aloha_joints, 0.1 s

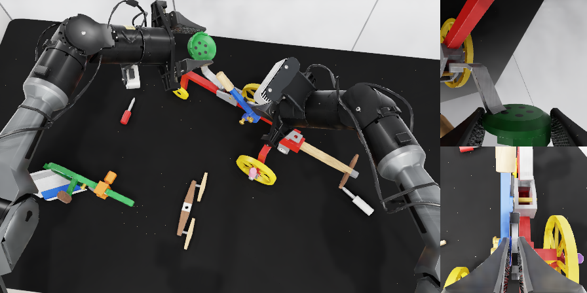R joints 18 110 -89 41 46 -67, 437 -49 146, 33 63 -70, 89 -45 0, 5. L joints -12 119 -111 -53 54 -85, 517 65 198, 41 -73 -54, 90 25 35, 51. Camera 103 -8 800, 36 3 -93, 9 -100 0
[-0.212, 2.084, -1.943, -0.919, 0.937, -1.476, 0.51, 0.309, 1.921, -1.557, 0.713, 0.800, -1.164, 0.05]

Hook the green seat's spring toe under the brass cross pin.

[-0.222, 2.095, -1.958, -0.907, 0.948, -1.500, 0.10, 0.309, 1.921, -1.557, 0.713, 0.800, -1.164, 0.00]
